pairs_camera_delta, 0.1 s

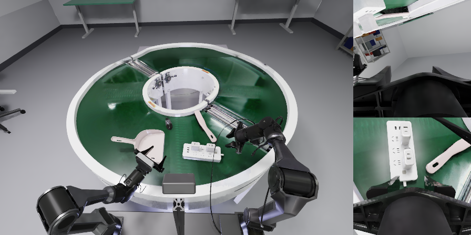R 264 121 812, -49 37 79, 24 -82 52, 47. L -88 170 759, 52 -68 52, -83 -54 13, 70. Camera 837, -3 -68 -73

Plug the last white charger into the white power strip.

done
